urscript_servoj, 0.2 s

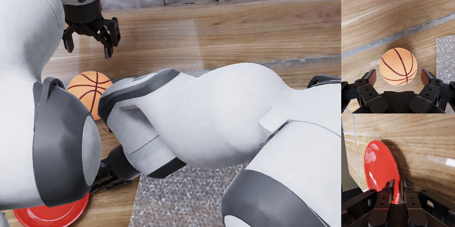R joints 39 38 -4 -113 92 137 -94, 461 205 24, -8 75 -66, 6 -65 -76, 14. L joints -4 41 -3 -75 4 112 -34, 717 173 177, -7 3 -100, -33 -94 -1, 79. Camera 43 74 894, 56 -7 -83, -12 -99 0
servoj([0.6782, 0.6718, -0.0628, -1.9680, 1.6104, 2.3928, -1.6493]) # right
rq_move(214) # right
servoj([-0.0683, 0.7110, -0.0609, -1.3075, 0.0622, 1.9461, -0.5902]) # left
rq_move(18) # left

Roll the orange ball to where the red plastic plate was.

servoj([0.6888, 0.6761, -0.0653, -1.9641, 1.6144, 2.4169, -1.6448]) # right
rq_move(254) # right
